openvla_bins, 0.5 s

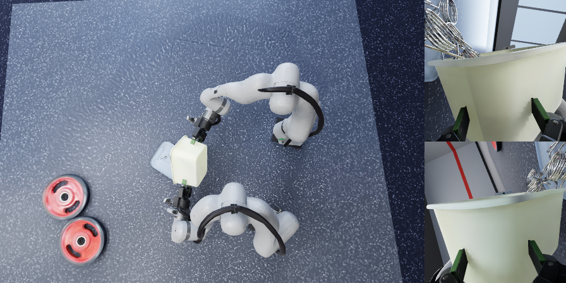R -106 25 1233, -46 89 -8, 25 21 95, 88. L -151 233 1257, 14 -97 21, -24 -23 -94, 88. Camera 1445, 0 -14 -99

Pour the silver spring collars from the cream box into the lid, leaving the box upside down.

110 122 128 122 155 131 254 114 123 125 119 152 118 254
